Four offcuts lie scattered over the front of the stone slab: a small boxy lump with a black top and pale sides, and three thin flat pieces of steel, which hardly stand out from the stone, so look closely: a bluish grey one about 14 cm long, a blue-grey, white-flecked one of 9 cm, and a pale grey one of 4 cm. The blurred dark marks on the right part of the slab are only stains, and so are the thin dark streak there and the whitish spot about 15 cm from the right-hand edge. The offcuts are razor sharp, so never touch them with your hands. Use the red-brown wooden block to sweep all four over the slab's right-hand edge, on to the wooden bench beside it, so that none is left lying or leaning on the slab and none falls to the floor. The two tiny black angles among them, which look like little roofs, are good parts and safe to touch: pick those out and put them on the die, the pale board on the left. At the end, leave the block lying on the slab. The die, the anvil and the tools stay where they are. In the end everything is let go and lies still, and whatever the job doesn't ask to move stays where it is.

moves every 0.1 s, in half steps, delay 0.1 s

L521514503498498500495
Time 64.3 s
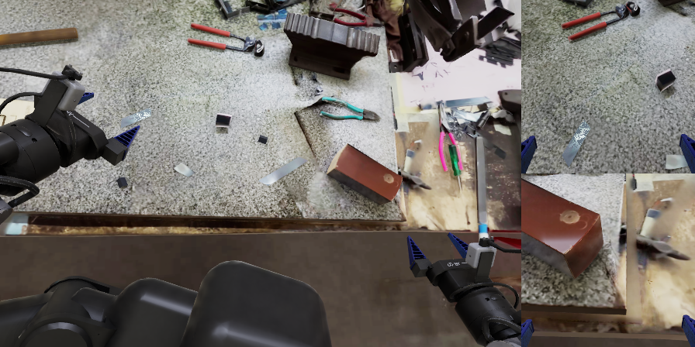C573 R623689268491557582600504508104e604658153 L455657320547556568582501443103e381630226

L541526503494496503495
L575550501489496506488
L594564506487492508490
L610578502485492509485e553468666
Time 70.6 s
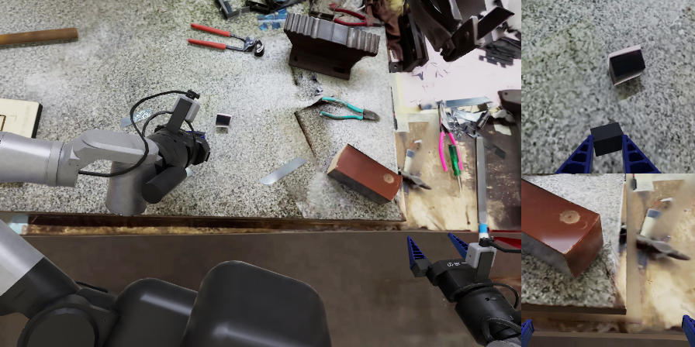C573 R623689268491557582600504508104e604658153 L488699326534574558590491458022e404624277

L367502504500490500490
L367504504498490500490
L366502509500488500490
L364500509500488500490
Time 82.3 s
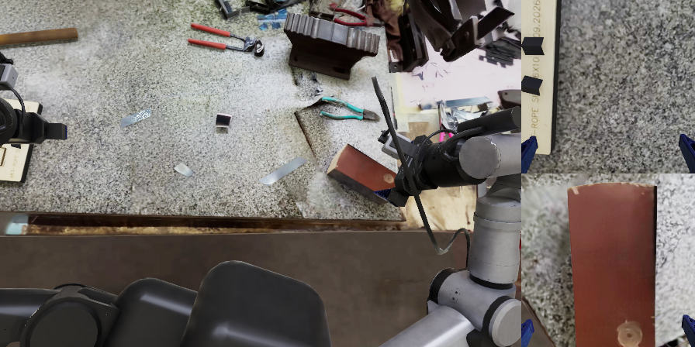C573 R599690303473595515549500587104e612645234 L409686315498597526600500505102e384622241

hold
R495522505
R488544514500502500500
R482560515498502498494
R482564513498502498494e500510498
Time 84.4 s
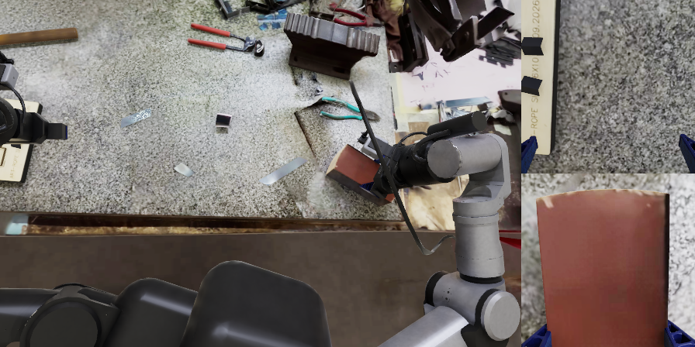C573 R593702306474595515554501584072e612648235 L409686315498597526600500505102e384622241

R399480503502524502500e497484505
R379490504502530500500e489484518
R370494500502532498500
R366494501504532499500
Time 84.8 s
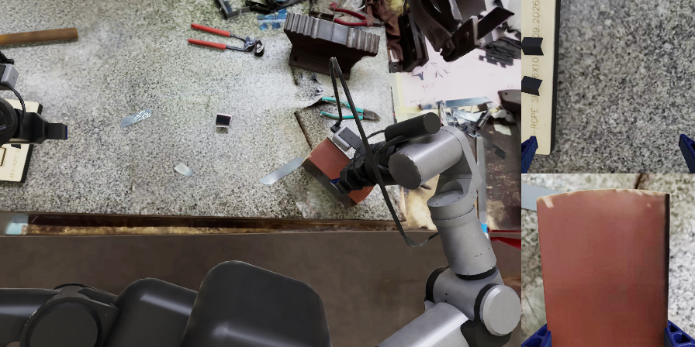C573 R572699306479596520572501569072e610646238 L409686315498597526600500505102e384622241

R367494502504530499500
R368494502502532500500
R368494500502532500500
R368494502502532500500
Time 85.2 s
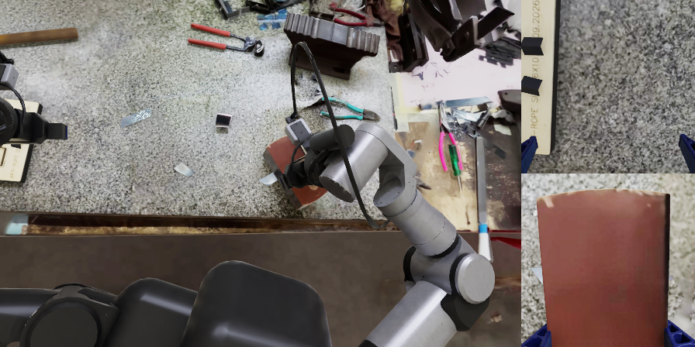C573 R548699306484595525586501550072e601646248 L409686315498597526600500505102e384622241

R370494502502534500500
R373494503502534500500e394468555
R391498502502528500500e402466541
R409502503502526500500
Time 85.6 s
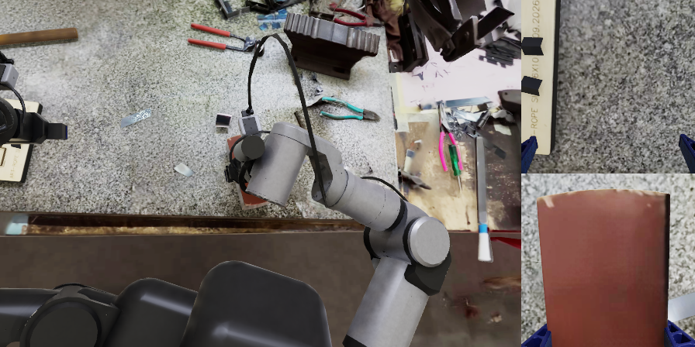C573 R518699306492595529597501524072e580642262 L409686315498597526600500505102e384622241

R444516504500514500500
R468524503
R489518506e490492502
R494510501e498484498
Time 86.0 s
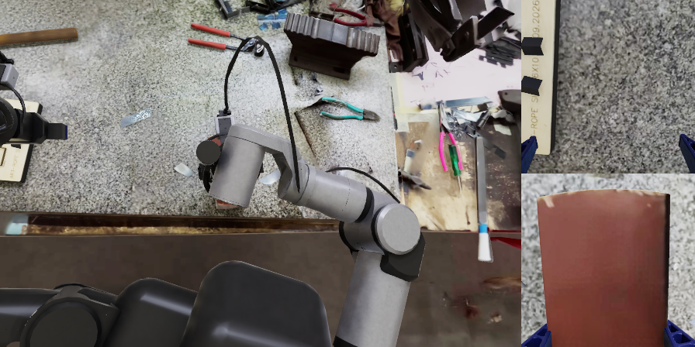C573 R508703306495595530599500516072e569641265 L409686315498597526600500505102e384622241

R501500504
hold
hold
hold
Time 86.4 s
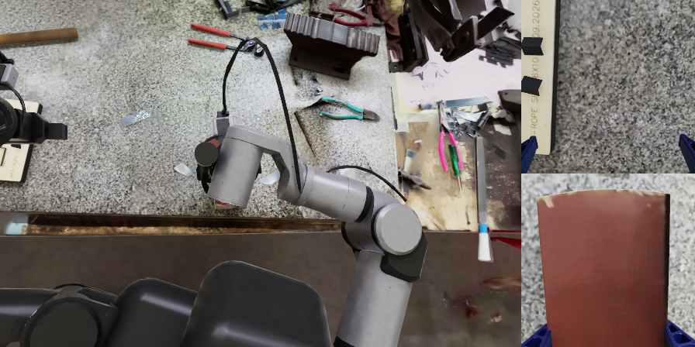C573 R507704306495595530599500516072e569640265 L409686315498597526600500505102e384622241

R502500502500502500529 L518500499
R502500502500502500529 L536500496
R500500502500500500518 L559498492500498500500
L573498490
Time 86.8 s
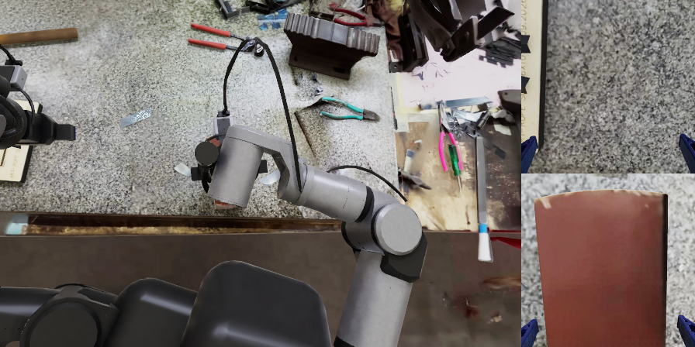C573 R507704306495595530599500515098e569639265 L414686314498597526600500506102e385622244

R500478500 L589498489
R500458498e497464496 L599496487500500500500
R514438502504504499500e510452490 L605498486502498500500
R531430505508506499500 L607498486
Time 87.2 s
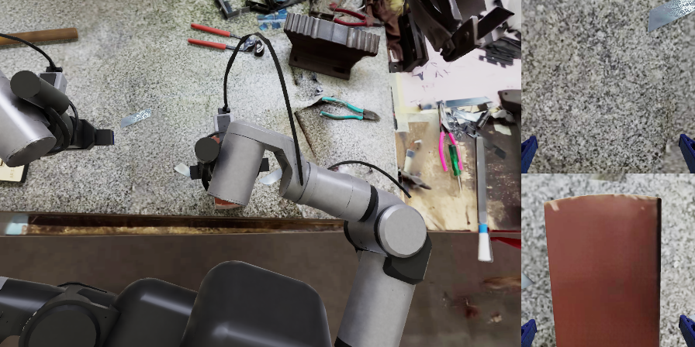C573 R508698306495595530599500515100e570635264 L433686312498597526600500509102e388621254

R564434507510508500500 L607500486500500502500
R589442509512512500500 L607500486
R609468510512514500500 L605502486500500500500
R615488509512512500500 L605502486e576470564
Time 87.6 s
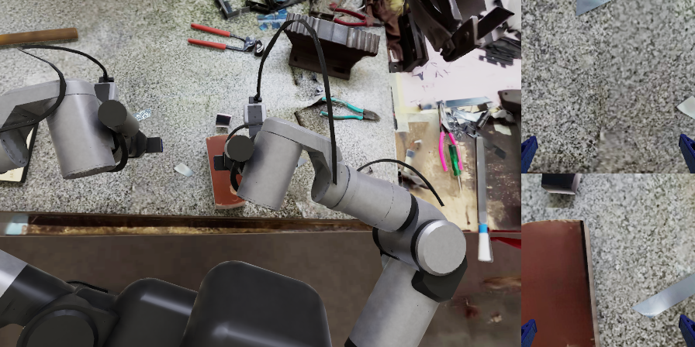C573 R523685308498592538600499507100e581629259 L456686309497597526599500510102e399620270

R622500512512514500500 L605502488500498500500e585464557
R620502512513514502500 L602502491
R619504510512512500500 L603506486500498500500
R620502512512512500500 L605508486500496500500
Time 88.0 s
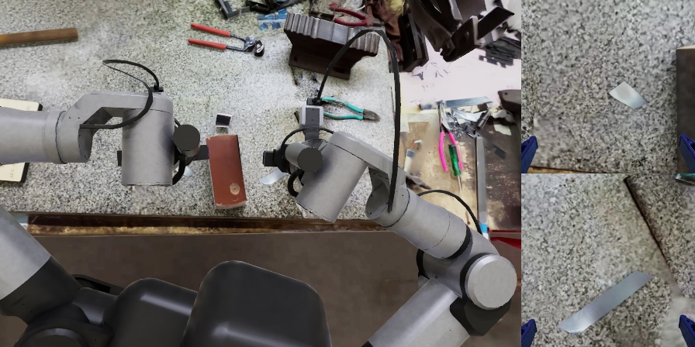C573 R548684311502588547600499497100e599630247 L478687306497597526599500512102e417615283

R603502511510512500500 L602508489
R591502509508512501500 L596508490502498500500
R560502504506506501500 L580506492
R539502501504504499500 L566506493500498500500
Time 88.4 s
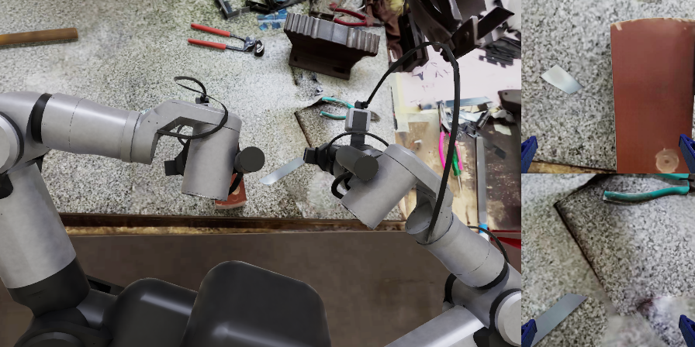C573 R569684314506585553599500489100e609631236 L499689303496596526599500514102e436614290

R514502502 L544504499
R504500501 L530502499
L514500502e513490496
L504500501e503490495
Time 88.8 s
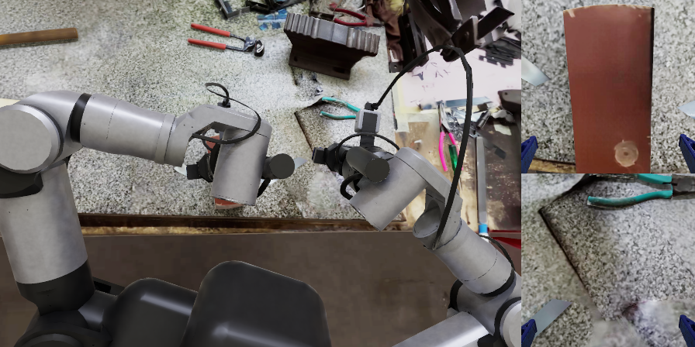C573 R572684314507584554599499488100e611631233 L507689302496597526599501514102e446613291

hold
hold
hold
L499522506
L498544511
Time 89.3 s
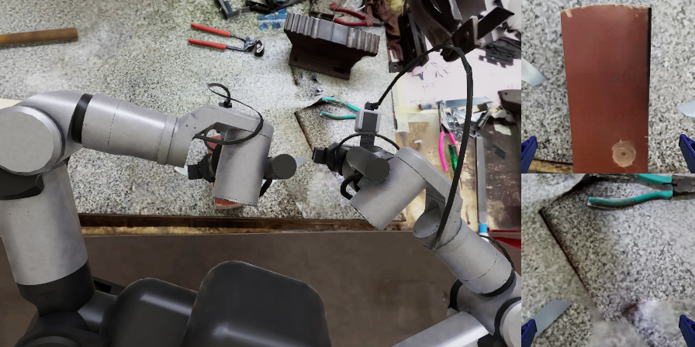C573 R572684314507584554599500488100e611631233 L508690302496596526599500514102e446613291

L494562511498498500494
L496566511498498500494
L495550509498500500493
L495532505
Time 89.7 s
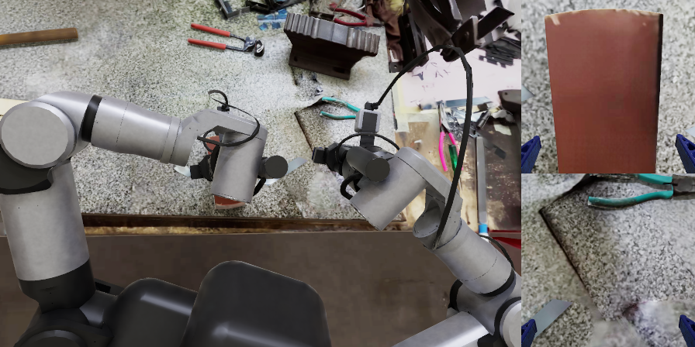C573 R572684314507584554599500488100e611632233 L507701305496597526599500516097e447617293

L498514502500500500471
L498506500500500502472
L500502500500500500484
L500502498500500500495
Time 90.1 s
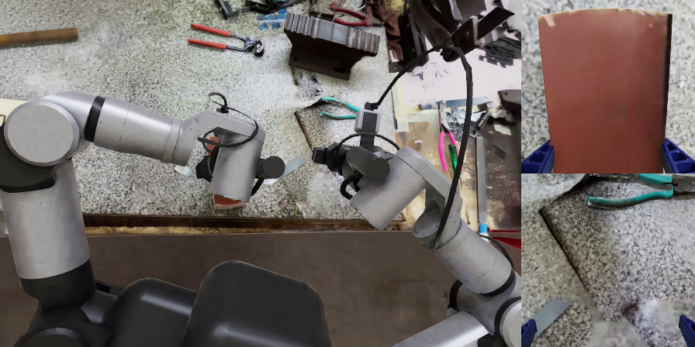C573 R572684314507584554599500488100e611632233 L507704305496597526599500515072e446619294

L500502498500500500495
L500502500500500500495
L500502500500500500505
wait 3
L494488499
L488474500
L458468505500492500500
L433470509502488500500
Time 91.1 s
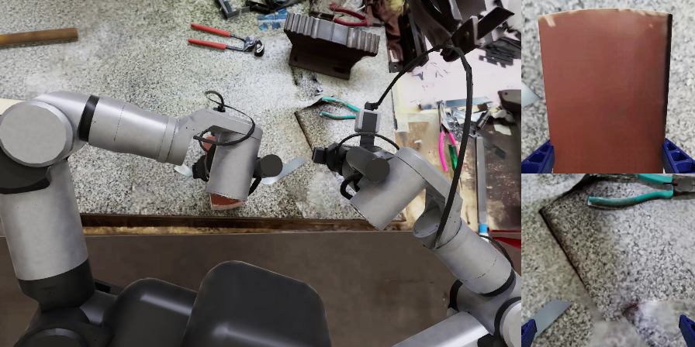C573 R572684314507584554599500488100e611632233 L504701305495597525599500517072e443618293

L395484512502482500500
L376492511502480500500
L364500511500480500500
L366500511500480500500
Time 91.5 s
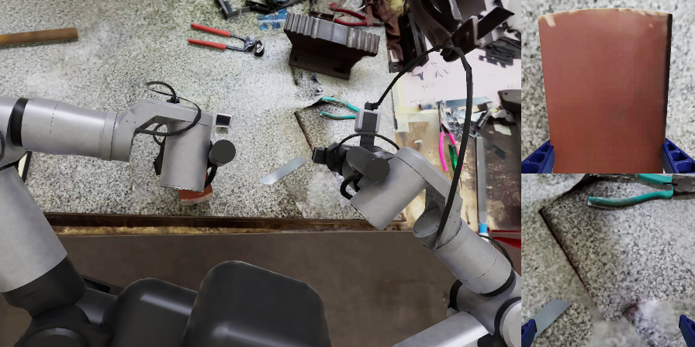C573 R572684314507584554599500488100e611632233 L482699307492597525596500529072e424617287

L382502510500480500500
L400506509500484500500
L436518507502490500500
L464528504
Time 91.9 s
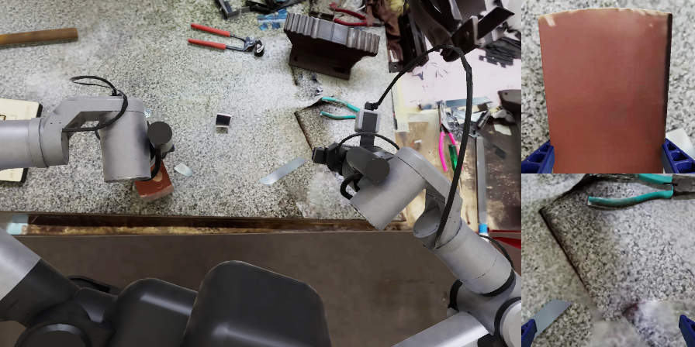C573 R572684314507584554599500488100e611632233 L459700309489597523591500541072e405619277

L488522500
L494510501
L527502514500502500509
L551504526
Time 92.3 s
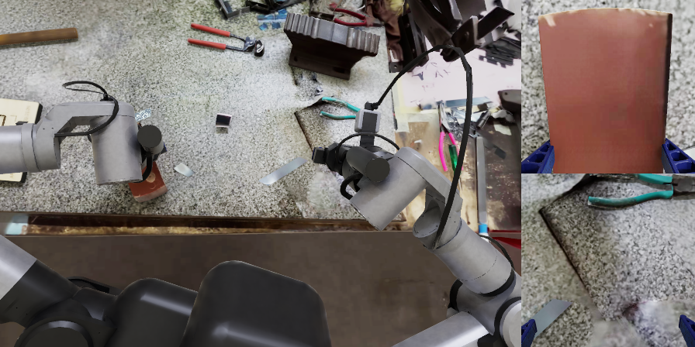C573 R572684314507584554599500488100e611632233 L457704310489597524591500542072e404620277

L573502536
L582498543502502498500
L589496546
L589496544500502500500
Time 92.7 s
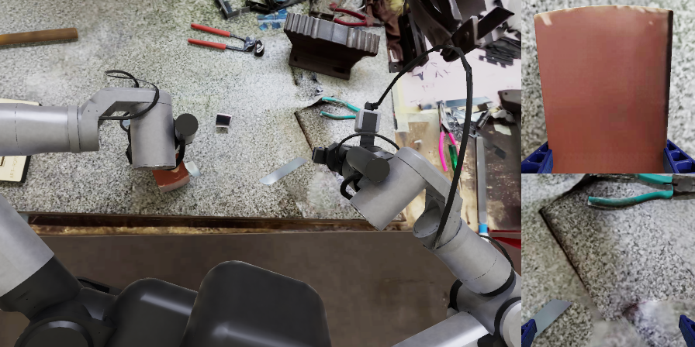C573 R572684314507584554599500488100e611632233 L471704317489597524592500540072e417620286

L571496535500502500504
L551496528
L519484515502504498500
L495470507502506498500
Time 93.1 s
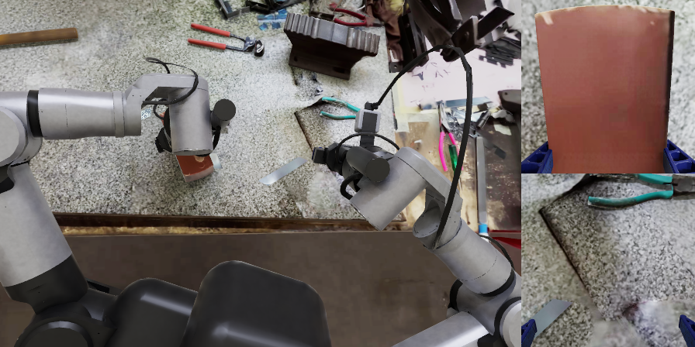C573 R572684314507584554599500488100e611632233 L483704323490597523592501538072e428621291

L459464523502516500500
L438470539502528500500
L411484562502538500500
L400492578502546498500
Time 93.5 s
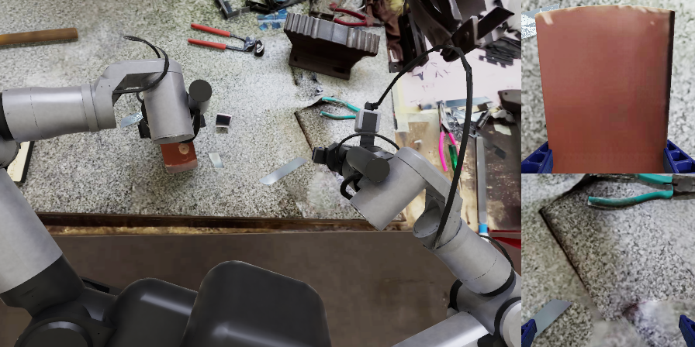C573 R572684314507584554599500488100e611632233 L474699328494597525598501521072e420620288

L391496586502544498500
L391496586500544498500
L391496586500544498500
L389494588502544498500
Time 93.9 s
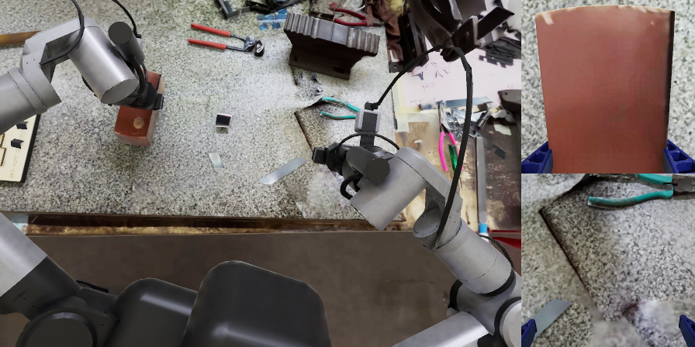C573 R572684314507584554599500488100e611632233 L452699344504597524598501482072e408624282

L402498578504538497500
L416502569504532497500
L449514543502516498500
L470524525
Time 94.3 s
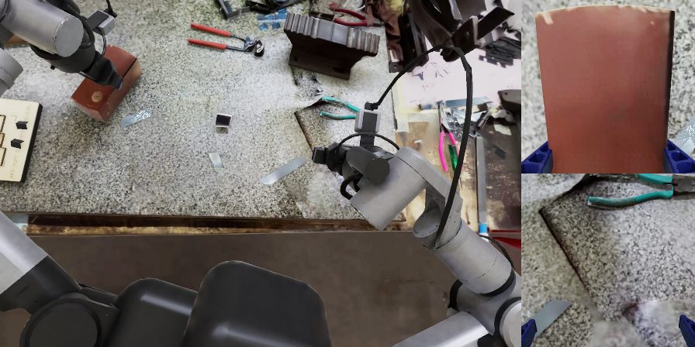C573 R572684314507584554599500488100e611632233 L433701358511597523589500455072e408628283

L492520512
L497510507
L520500499502498500509
L537498492500496500500
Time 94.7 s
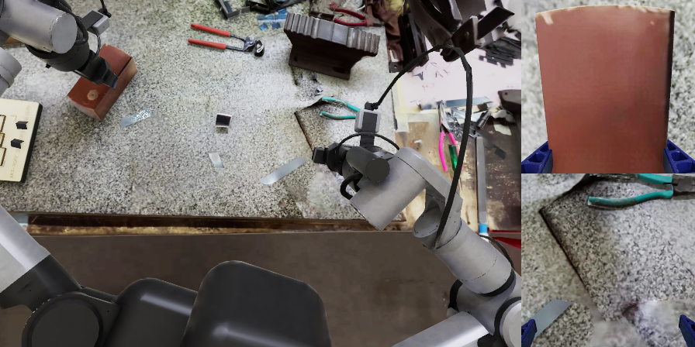C573 R572684314507584554599500488100e611632233 L431704361511597523590500456072e408629284

L566498481500498500500
L581500474500498500500
L594500468
L592500466
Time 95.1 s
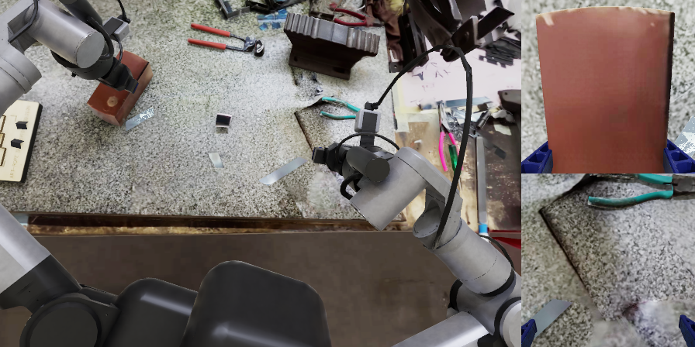C573 R572684314507584554599500488100e611632233 L444704357510597524592500460072e410628285

L591498464500508500500
L589498463500510500500
L587498461500510500500
L588498459500510500500
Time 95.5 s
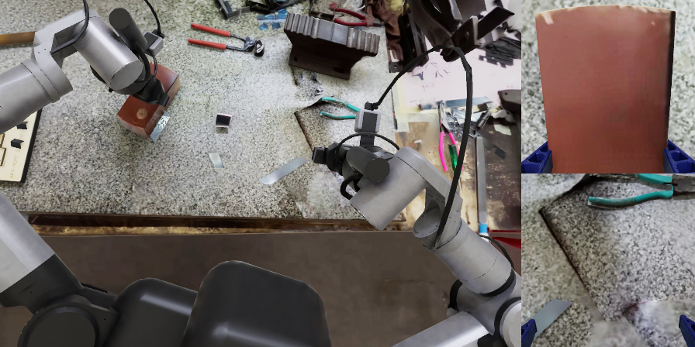C573 R572684314507584554599500488100e611632233 L461705349511597523590500457072e414626287

L588498455500510498500
L586498455500510498500
L583498453502506500500
L583496451
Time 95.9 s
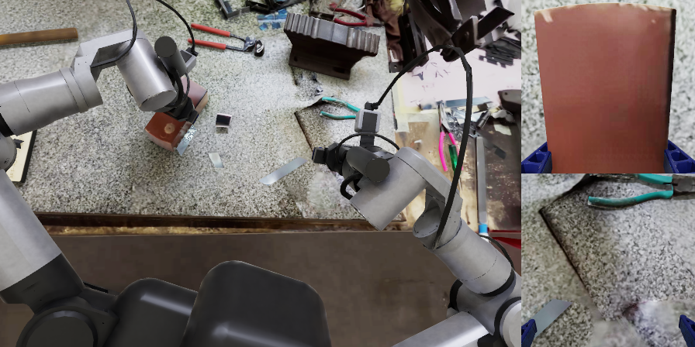C573 R572684314507584554599500488100e611632233 L478705340512597523588500452072e420625290

L583498449500500500500
L581498450500496500500
L581496450500490500500
L579496450500486500500
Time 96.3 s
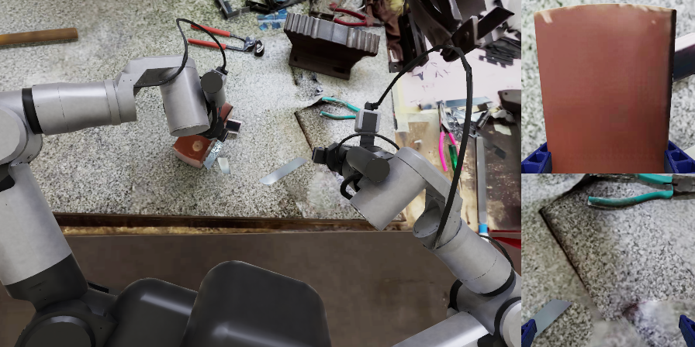C573 R572684314507584554599500488100e611632233 L495705330511597523590500456072e429624293

L566498460502488500500
L553496469502490500500
L533496482500494500500
L521496490500496500500
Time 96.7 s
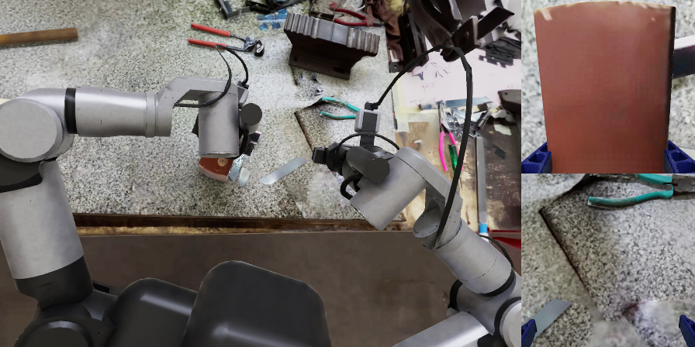C573 R572684314507584554599500488100e611632233 L507705322509597524593500464072e440622295

L508498499
L506498499
hold
hold
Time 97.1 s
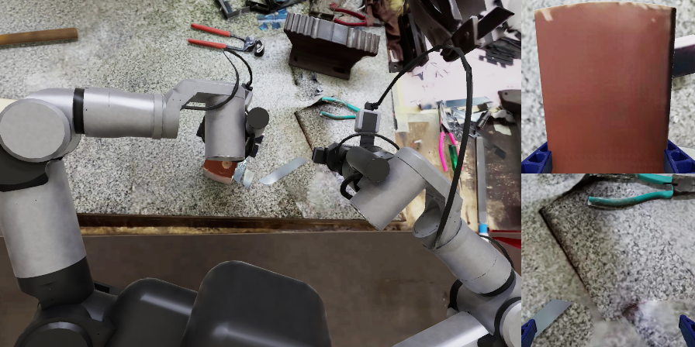C573 R572684314507584554599500488100e611632233 L509705321508597524594500466072e442622295

L502498500500500500528
L502498500500500500528
L500498502500500500516
hold
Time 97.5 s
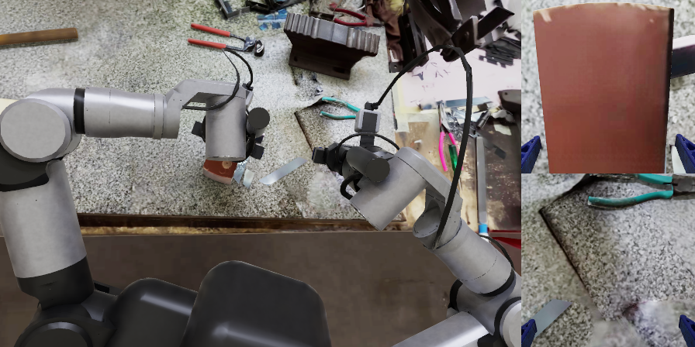C573 R572684314507584554599500488100e611632233 L509705322508597524594500466098e442622295

hold
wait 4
R482502501500502500500 L500478500
R464502502500504500500 L500456500
R440500504502504500500 L486430502504498497500
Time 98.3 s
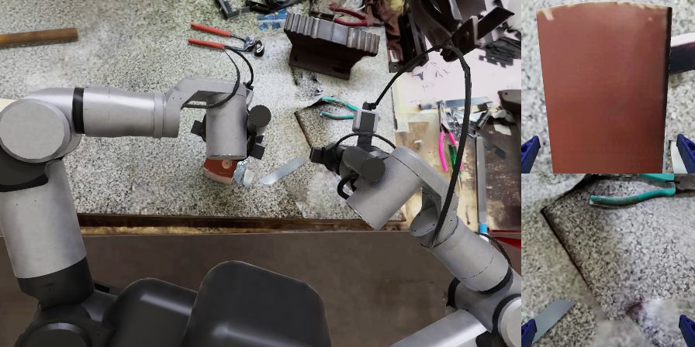C573 R570685314508584553599500486100e610632236 L509702321508597524594501465099e441621294

R428500504502506500500 L468420501506496497500
R411502503502506500500 L435418499506496497500
R405502504502508498500 L408426497506494497500
R401504505502508498500 L386450499508492499500
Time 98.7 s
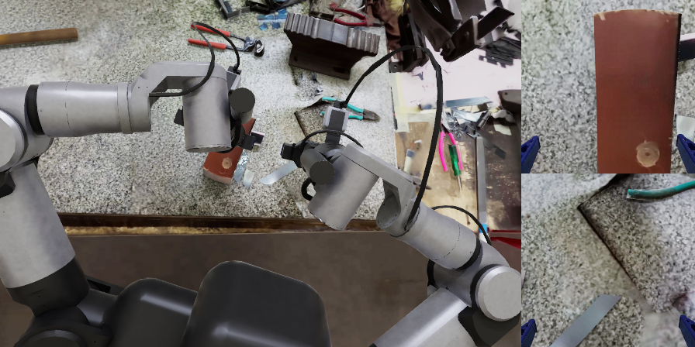C573 R554686315510584554598500480100e600631246 L499686321509596527595500468099e431615289

R403506504502508500500 L380472498508494499500
R405508502502508500500 L376484497506494499500
R405508502502508498500 L376486497506494499500
R405510500502508498500 L373488495506494499500
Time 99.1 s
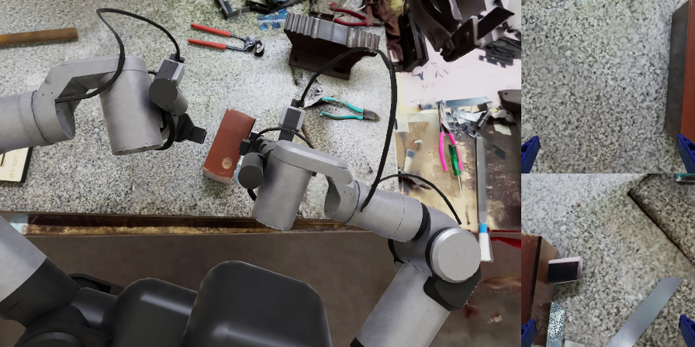C573 R533687315514583554597501474100e583631258 L474679321509594533596500473099e409615277

R407510500504510497500 L373486495506492497500
R417510500504508497500e412476517 L388488497506492497500
R427510500502506500500e422476509 L404492496506494499500
R450506502502506500500 L435496497
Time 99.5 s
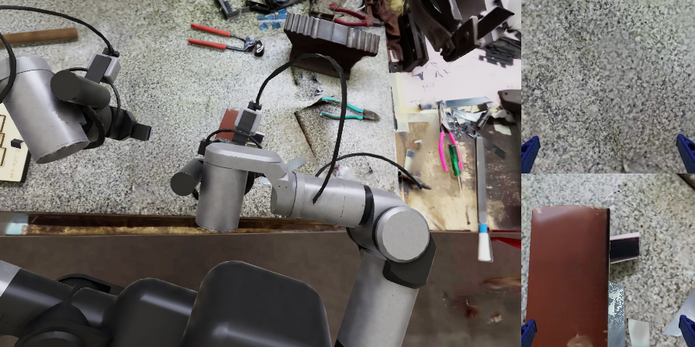C573 R514690314518582554595500469100e565629264 L449676321509592537597500477099e393620262

R461506499 L457498499502496500500
R476502500502504500500 L480500499
R486502500 L492502499
R494500503e489488498 L498502498
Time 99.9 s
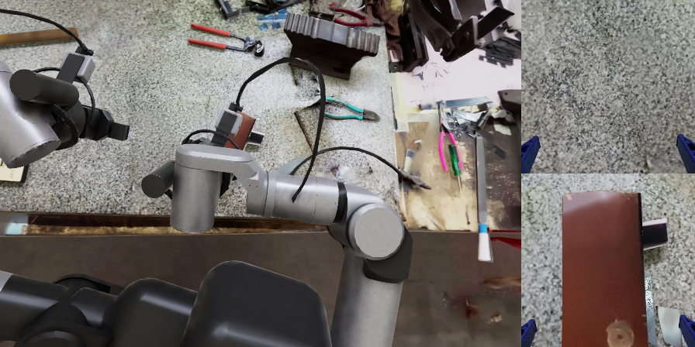C573 R507691314519582554594501466100e556628265 L442675320509592539598500478099e388622255

Re493486497 L496502499
R502496502
hold
hold
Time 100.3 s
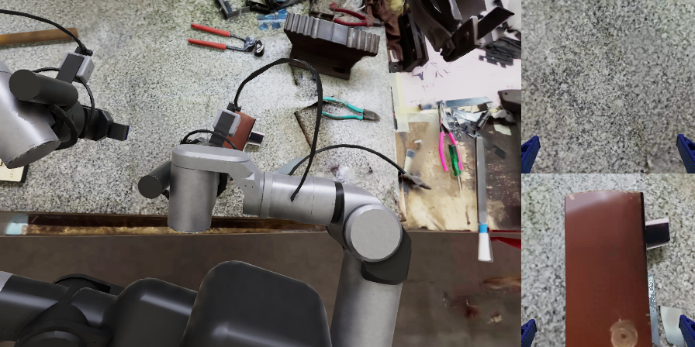C573 R506691314519582554594500466100e555627265 L442676320508592539598500479099e388622255

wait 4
R503518516
R507536529
R514552534
R514556536
R511544527498502498495
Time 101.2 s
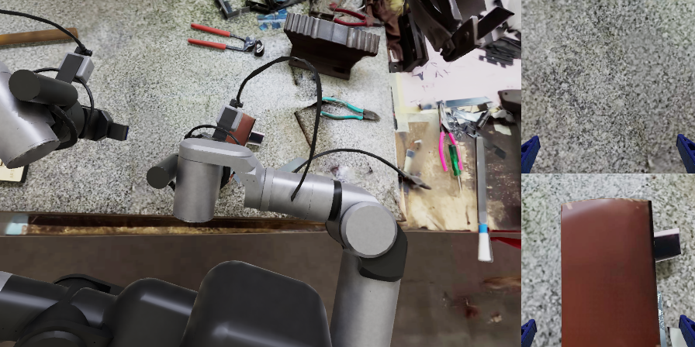C573 R508698320519582555594501466100e556631265 L442676320508592539598500479099e388622255

R507530517498502498495
R501512508500500500469
R502506502500500500471
R500502500500500500484
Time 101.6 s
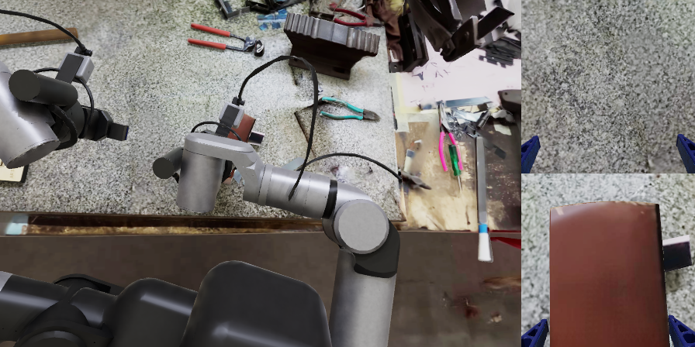C573 R509703323520582554594500465084e555634266 L442676320508592539598500479099e388622255

hold
hold
hold
R500502502500500500506
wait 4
R514500489500488500509
R531502479500478500500
R556502462500478498500
